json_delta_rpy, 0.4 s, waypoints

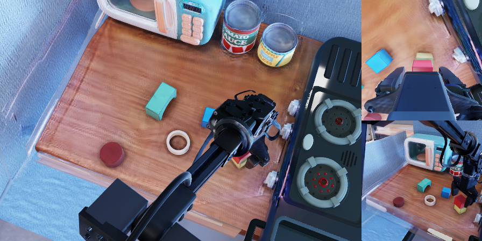R 334 -84 62, 0 0 -100, -50 -87 0, 55. Camera 87 -78 781, 33 13 -94, 38 -92 0

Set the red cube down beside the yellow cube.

{"arm": {"position": {"x": -0.3, "y": -1.1, "z": -16.0}, "rotation": {"roll": 0.2, "pitch": 0.8, "yaw": 0.0}, "grip": 0.93}}
